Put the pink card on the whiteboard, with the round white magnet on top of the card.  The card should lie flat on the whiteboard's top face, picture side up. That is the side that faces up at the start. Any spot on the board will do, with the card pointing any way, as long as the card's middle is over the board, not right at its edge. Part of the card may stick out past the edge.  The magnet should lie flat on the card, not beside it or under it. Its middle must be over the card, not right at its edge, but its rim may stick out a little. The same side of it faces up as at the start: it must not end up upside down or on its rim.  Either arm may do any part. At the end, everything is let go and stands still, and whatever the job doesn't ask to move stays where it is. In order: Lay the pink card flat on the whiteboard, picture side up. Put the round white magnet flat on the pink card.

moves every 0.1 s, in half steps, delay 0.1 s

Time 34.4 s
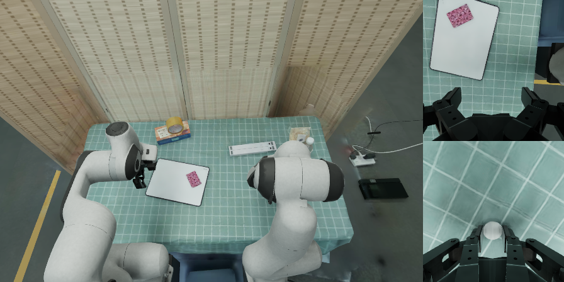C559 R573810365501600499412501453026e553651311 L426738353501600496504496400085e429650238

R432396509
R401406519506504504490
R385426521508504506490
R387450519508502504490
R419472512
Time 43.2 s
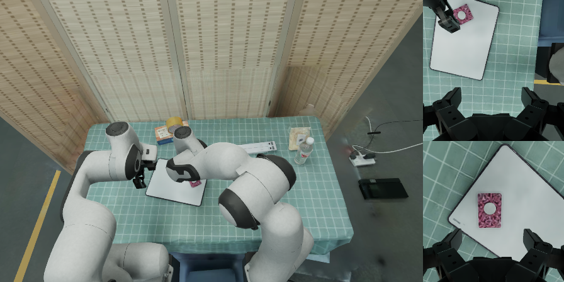C559 R467783382499600500411499455085e527653306 L426738353501600496504496400085e429650238

R519488489
R514488493
R510490496
R508492498
R508494498
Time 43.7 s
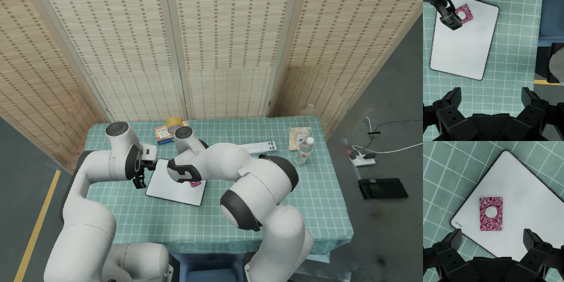C559 R468783381499600499411499455085e528652305 L426738353501600496504496400085e429650238

R508494498
R508494498
R508494498
R508494498
R508494500
R506496500
R506498502
hold
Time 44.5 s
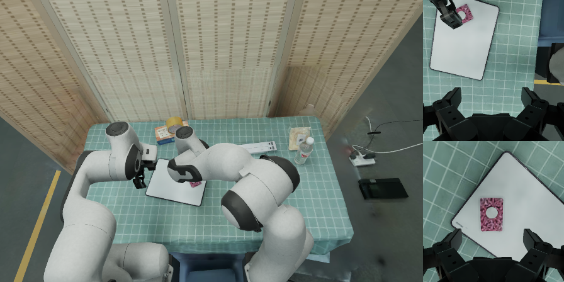C559 R469782380499600499411499455085e529652304 L426738353501600496504496400085e429650238

hold
hold
hold
hold
hold
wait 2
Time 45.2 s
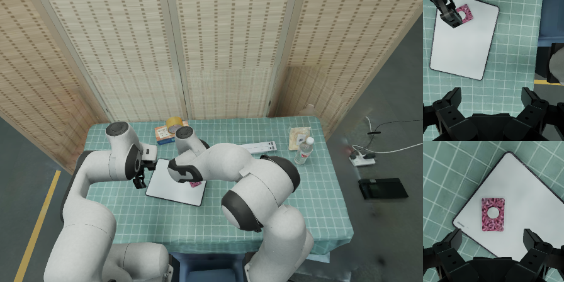C559 R469782381500600500411500454085e529652304 L426738353501600496504496400085e429650238

hold
hold
hold
hold
hold
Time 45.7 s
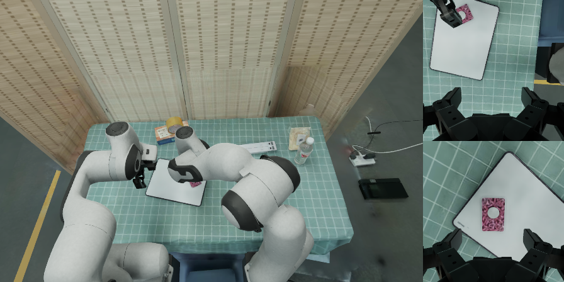C559 R470782381500600500411500454085e529652304 L426738353501600496504496400085e429650238

done
